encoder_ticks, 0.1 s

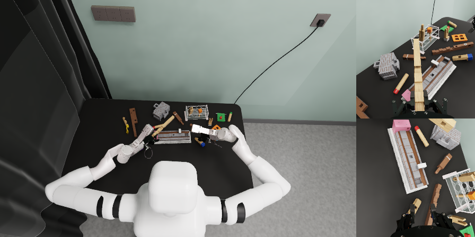R joints 55 60 -58 -108 19 36 47, 472 -151 171, 41 49 -77, 91 -19 36, 30. L joints -36 68 57 -127 -61 26 16, 448 120 190, 73 -50 -48, -62 -77 -15, 16. Camera -137 -11 1309, 53 0 -85, 3 -100 3
2676,2736,1388,817,2263,2460,2578,30,1643,2826,2695,603,1355,2342,2233,16

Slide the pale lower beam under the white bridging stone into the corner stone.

2719,2709,1362,833,2222,2460,2624,30,1638,2833,2703,581,1381,2347,2213,0
